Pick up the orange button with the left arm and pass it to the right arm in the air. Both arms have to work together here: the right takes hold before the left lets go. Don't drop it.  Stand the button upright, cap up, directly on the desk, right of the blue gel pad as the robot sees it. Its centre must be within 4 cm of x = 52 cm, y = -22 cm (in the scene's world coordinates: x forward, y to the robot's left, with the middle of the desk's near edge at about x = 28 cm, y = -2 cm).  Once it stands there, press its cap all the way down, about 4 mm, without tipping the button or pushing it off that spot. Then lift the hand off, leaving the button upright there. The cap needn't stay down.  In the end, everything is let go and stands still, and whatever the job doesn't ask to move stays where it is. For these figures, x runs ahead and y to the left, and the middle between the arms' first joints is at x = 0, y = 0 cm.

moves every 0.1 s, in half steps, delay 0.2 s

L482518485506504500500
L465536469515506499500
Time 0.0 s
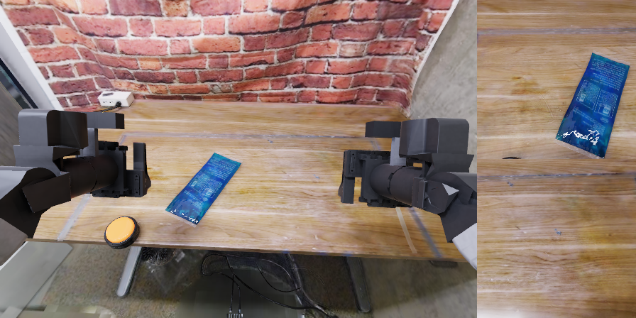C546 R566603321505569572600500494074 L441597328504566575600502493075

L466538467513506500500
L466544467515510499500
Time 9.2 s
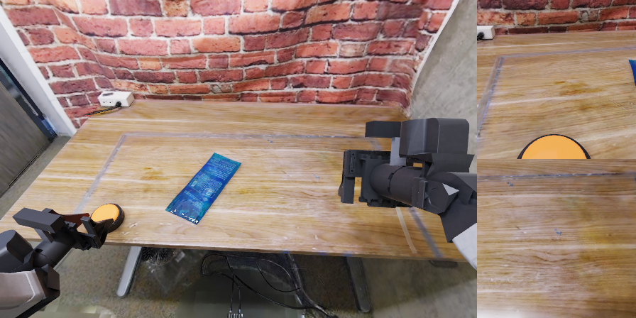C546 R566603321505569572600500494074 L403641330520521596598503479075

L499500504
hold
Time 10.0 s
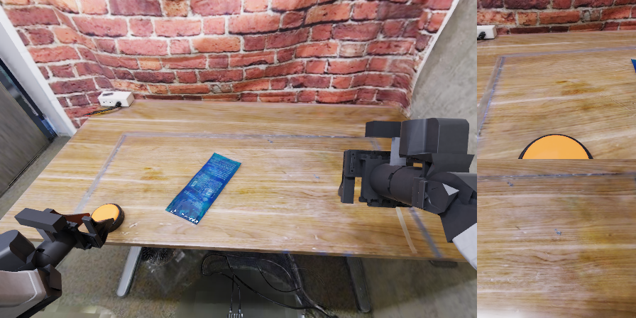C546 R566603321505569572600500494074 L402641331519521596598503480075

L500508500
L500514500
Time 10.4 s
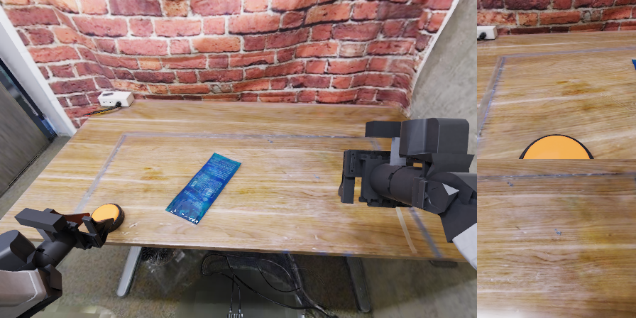C546 R566603321505569572600500494074 L402642331519521596598503480075

L500512500
L501516497
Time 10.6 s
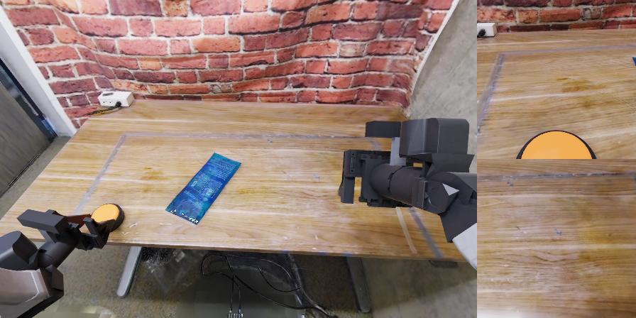C546 R566603321505569572600500494074 L402643331519521596598503480075

L503514495
L504514492
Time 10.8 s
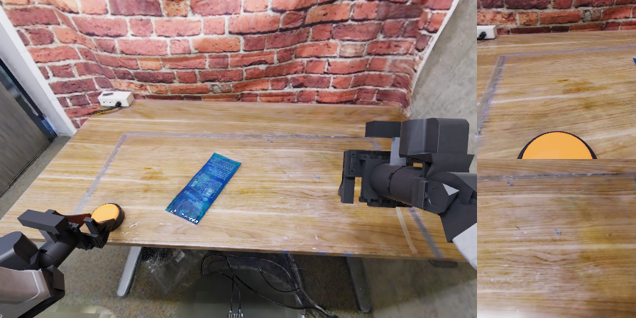C546 R566603321505569572600500494074 L402643332519519596598503480075

L504514492
L504512492
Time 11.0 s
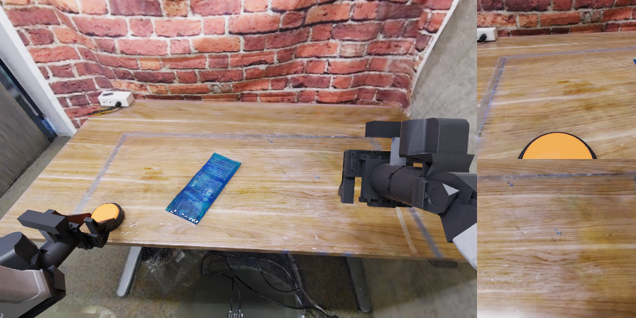C546 R566603321505569572600500494074 L402643332519519596598504480075

L504512492495500497460
L504512492495500497460
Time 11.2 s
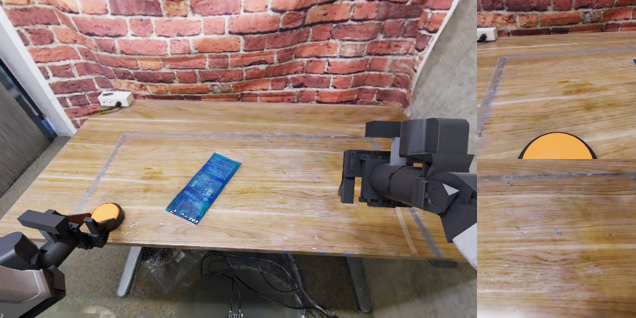C546 R566603321505569572600500494074 L402643332519519596598504480075

L504512492495500497460
L506512492495502497460
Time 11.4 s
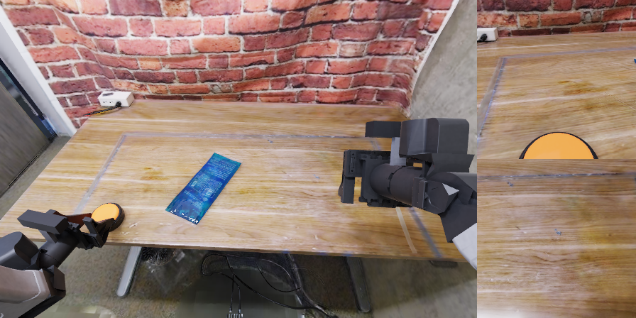C546 R566603321505569572600500494074 L402643332518519596598504480067

L506512492495502497460
L506512492
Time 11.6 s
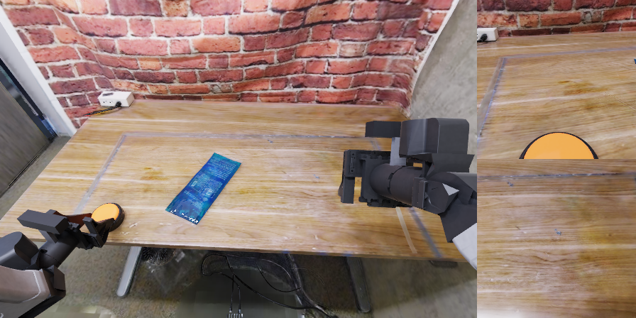C546 R566603321505569572600500494074 L402643332518519596598504480067

L506512492
L506512494
L506512494
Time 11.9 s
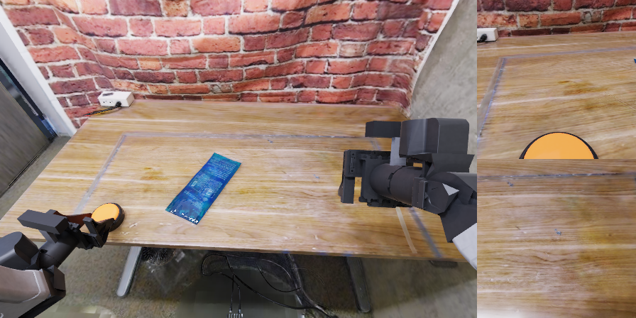C546 R566603321505569572600500494074 L402643332519519596598504480067

L506512494496500495490
L506512494496500495490
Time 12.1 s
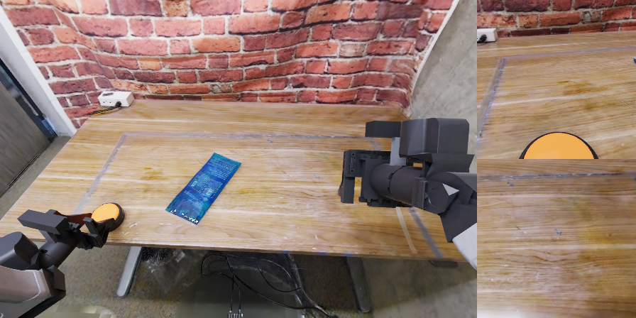C546 R566603321505569572600500494074 L402643332519519596598505480067

L506512494496500495490
L506512494496500495490
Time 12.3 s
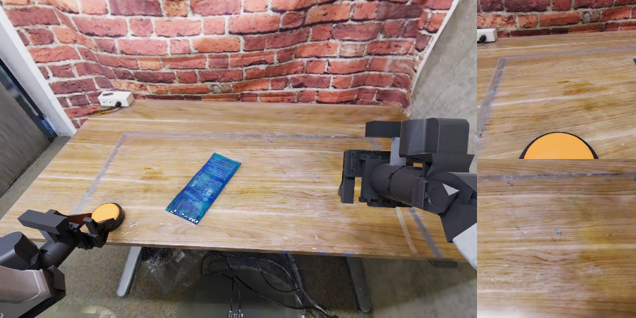C546 R566603321505569572600500494074 L402643332519519596598505480067

L506510494496500495490
L506510494496500495490
L506510494496500495490
L506510494496500495490
L506510494496500495490
R492504507504492499500 L503480497496500495490
R483508512506482500500 L502452499496500495490
R481510512508482499500 L500442500
R473516515508474499500 L501416508503506501490
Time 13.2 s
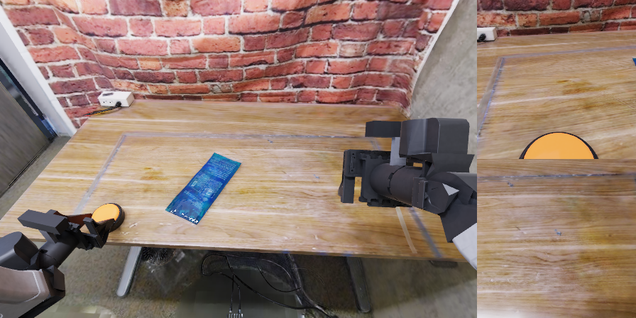C546 R566603322504569573600500494074 L402643331519520596598503480067

R466518517511468501500 L498388520511510507490
R463516521513466500500 L496372527516512512490
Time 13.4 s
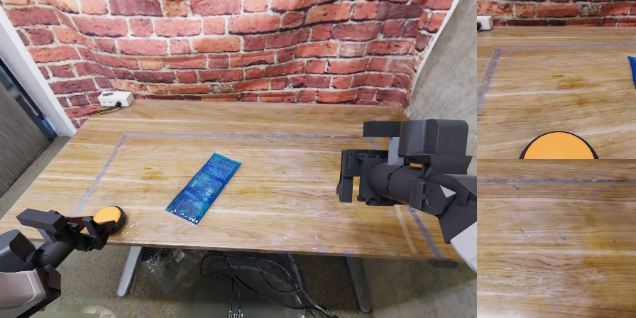C546 R565604323501567574600500498074 L404642329521525595598497479067

R459516522513462502500 L513364534521522514490
R455516523515458501500 L530368534523532513490
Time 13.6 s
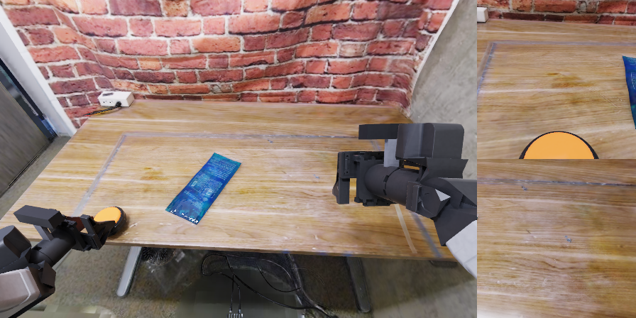C546 R563605324497566575600500504074 L405639329523528593597494478067

R459514522515462501500 L538384532521532512490
R457516522516462503500 L555396533523536512490
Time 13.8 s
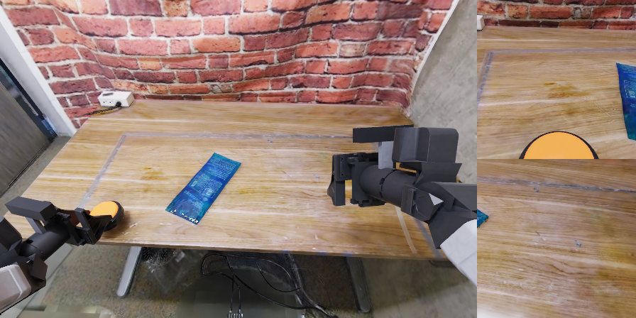C546 R561606326490564577599500512074 L406633329527527592596494474067

R455518523514460504500 L565404533525538513490
R459518522512462505500 L560410535525534513490
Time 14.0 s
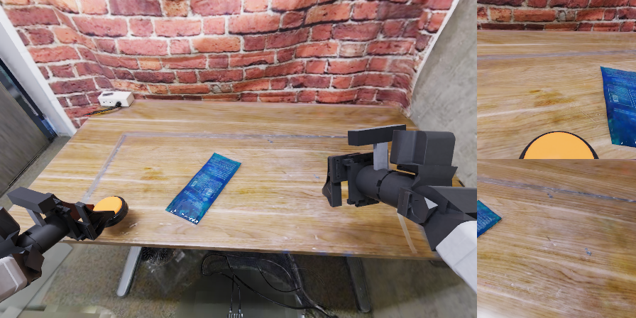C546 R558607327483560578598500521074 L410629330534528590594492466067

R457524522512462505500 L562410537530536514490
R456532520510460505500 L564410540532536515490
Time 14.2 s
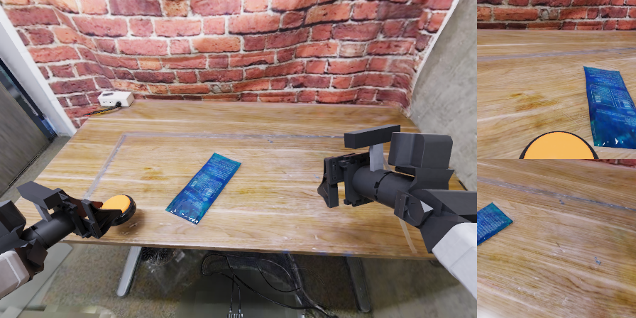C546 R555607329476557579596500529074 L417628331543528586590490458067

R459534517508462506500 L557412540535532516490
R457532518508462506500 L564418542534534514490
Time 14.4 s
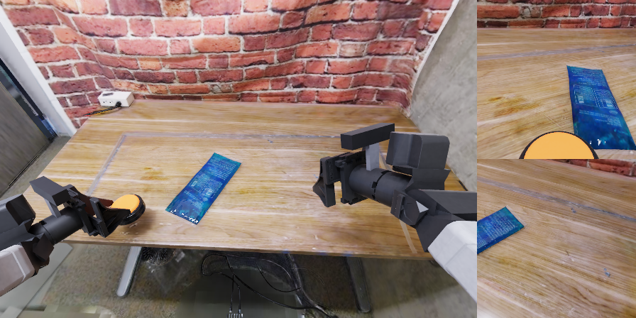C546 R552607331469554578593500537074 L423627331551528581586488451067

R456528519511460507500 L565424544533536512490
R459526515511464507500 L559428546533532512490
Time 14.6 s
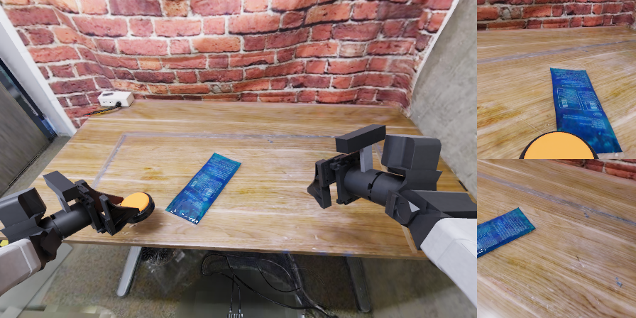C546 R549609332461552576589500545074 L429626332558528577581488443067

R458530514511462507500 L563434547533534510490
R456530514509460508500 L567440545532534509490
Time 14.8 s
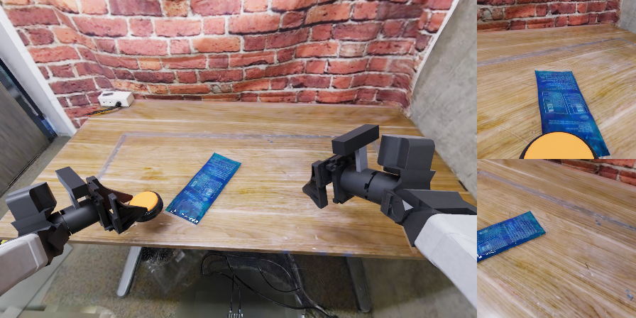C546 R547609334454549574585500552074 L435625333564527571576489436067

R460528513509464508500 L559440546533532506490
R460528513508462510500 L563440547533534506490
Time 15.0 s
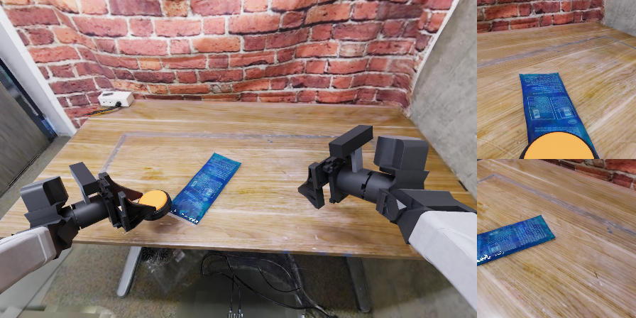C546 R544610335447546572581500559074 L441625334570527566570489430067

R458524512510460511500 L569440549535536505490
R459522511509464510500 L562438549535532505490
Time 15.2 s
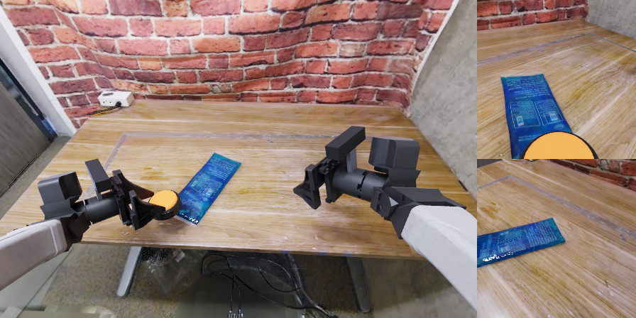C546 R541612337440543568575501566074 L448626334576527559564488424067

R459520511510462511500 L572440548535534503490
R456514512512462511500 L574444546534534502490
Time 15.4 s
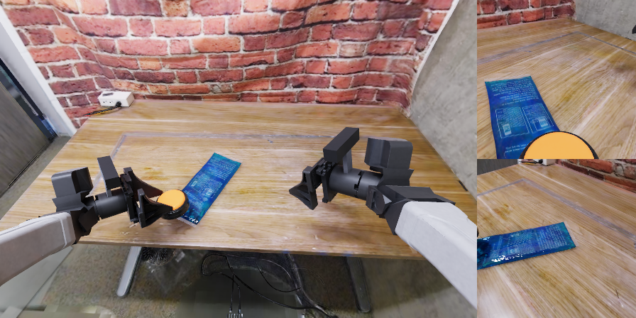C546 R538614337434541563569502572074 L453626336581526553557488419067

R460508513512464511500 L568446547534532500490
R459506515513462513500 L572446546533534498490
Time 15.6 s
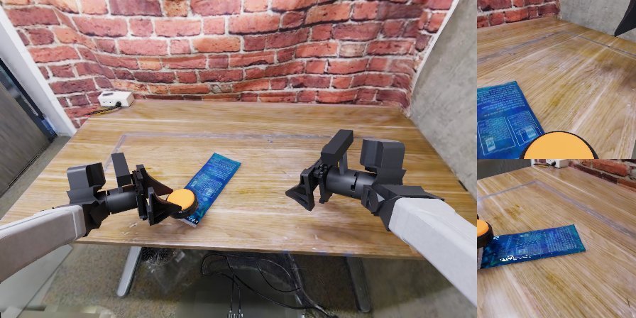C546 R536616338428538558563503577074 L459627337585526546550488414067

R456502514513460513500 L576446547533536498490
R458504512513462513500 L570444547533532498490
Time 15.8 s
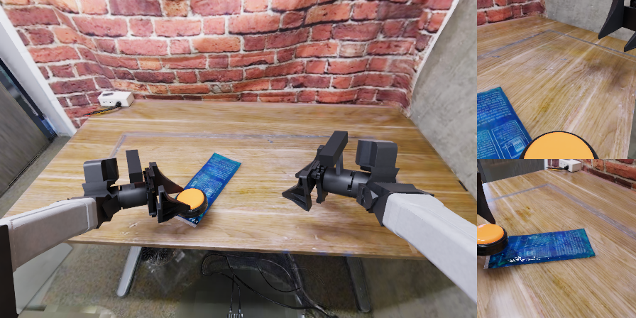C546 R533618339423535553557503582074 L465627337589526538542488410067

R454508508511462513500 L576446545532534496490
R455508504509464514500 L572448542532532494490
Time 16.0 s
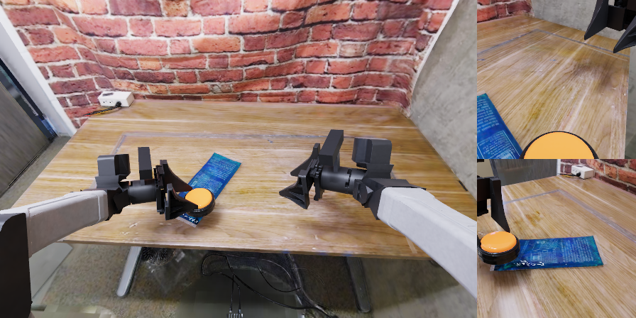C546 R531618341418532547550503586074 L471628339592525531534488407067

R458508505509466514500 L569452543532532494490
R467506502508472510500 L552450538530524495490
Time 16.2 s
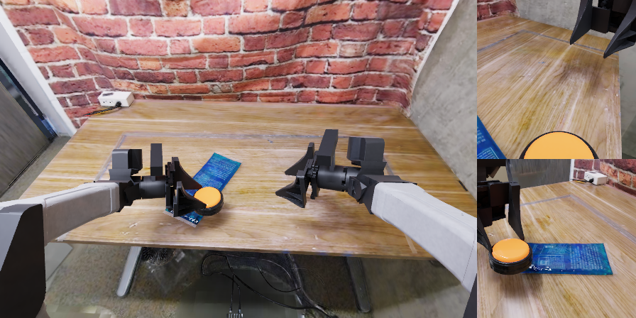C546 R528618341413529541543502590074 L477628340594525523527488404067

R473506500505476509500 L543448536529520493490
R477506501504478507500 L537446536529518493490
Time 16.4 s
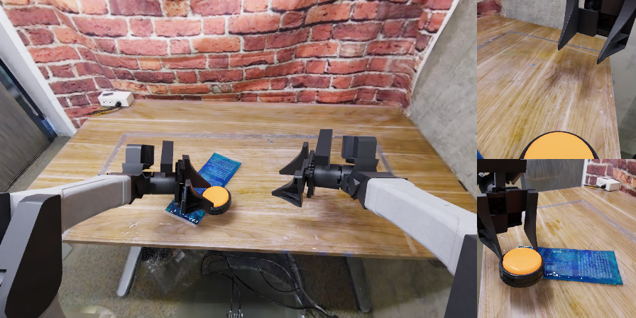C546 R525619342410525535536502593074 L482628341596525516519488403067

R478510497501480508500 L536448539529516493490
R481516494496484508500 L535450537531516492490
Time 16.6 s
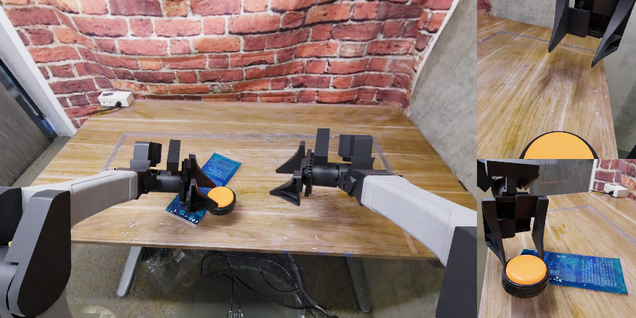C546 R523618343408523531532500595074 L485628341596525512515488402067

R482518491494486506500 L532450534529514491490
R483516493494486506500 L530450534529512491490
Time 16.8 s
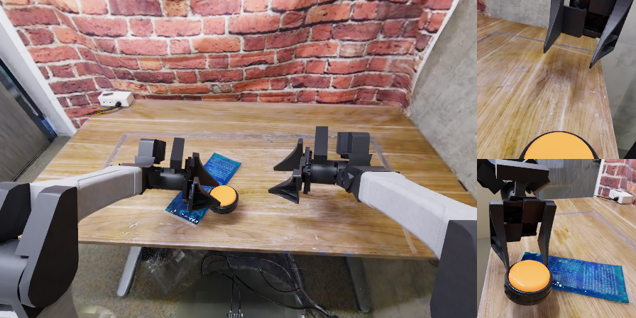C546 R522618344406521528528498596074 L487628342597525509512488401067

R484514495496486506500 L529448537529512491490
R486514494496488506500 L529446539530512490490
